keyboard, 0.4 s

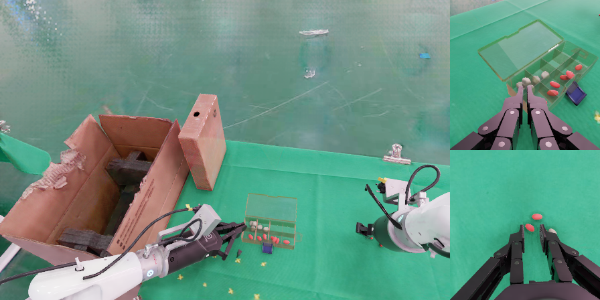R 286 698 290, 11 92 36, 95 0 -31, 22. L -41 685 324, 70 52 50, 58 0 -82, 4. Camera 725, -9 75 66, 99 12 0

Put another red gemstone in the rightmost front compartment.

R> d1 f11 w5 x4 L> x1
